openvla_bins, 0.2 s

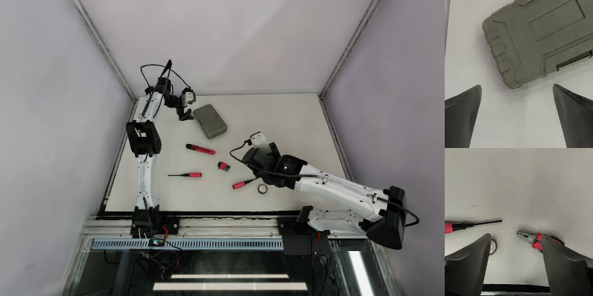R 174 56 754, 7 -31 95, 88 -43 -20, 62. L -164 -203 1023, 77 8 63, 13 95 -28, 88. Camera 851, -3 -51 -86

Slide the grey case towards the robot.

128 128 128 128 128 128 180 131 139 141 126 128 126 255
